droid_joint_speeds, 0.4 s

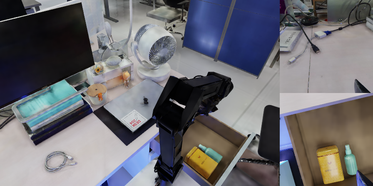R joints -87 82 61 -62 -20 -74, 69 -556 315, 29 -7 -95, -21 -98 1, 87. L joints 1 1 -1 -6 4 3, 241 283 339, 98 -9 -19, -9 -100 -1, 87. Camera -155 -34 921, 55 -51 -67, -68 -73 0

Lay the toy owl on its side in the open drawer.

[0.70, -0.29, -0.39, 0.94, -0.47, 1.06, 0.00, 0.00, 0.00, 0.00, 0.00, 0.00, 0.00, 0.00]
